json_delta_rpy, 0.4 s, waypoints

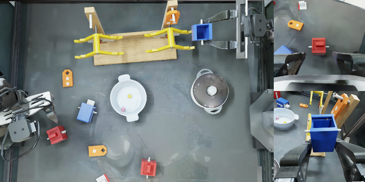R 237 -183 199, 2 94 -35, 95 9 29, 40. L -19 281 98, -52 -23 -82, -41 91 0, 59. Camera -2 -9 857, 12 1 -99, 1 -100 -1

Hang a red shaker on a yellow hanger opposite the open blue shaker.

{"right": {"position": {"x": 7.1, "y": -2.7, "z": -4.5}, "rotation": {"roll": 6.6, "pitch": 5.1, "yaw": 1.4}, "grip": 0.00}, "left": {"position": {"x": 0.3, "y": 0.5, "z": 0.3}, "rotation": {"roll": -0.1, "pitch": -0.4, "yaw": 0.2}, "grip": 1.00}}
